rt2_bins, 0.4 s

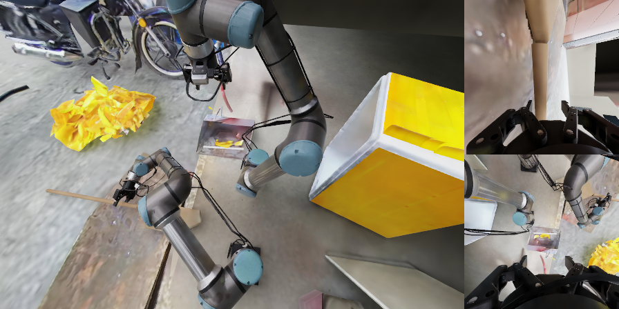R 219 -257 830, -2 -32 -95, 99 11 -6, 87. L 792 55 149, 28 87 -40, 20 35 91, 69. Camera 63 264 1239, 8 -53 -85, -99 -16 0

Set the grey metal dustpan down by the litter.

0 128 128 128 128 128 128 1 112 105 153 128 128 128 52
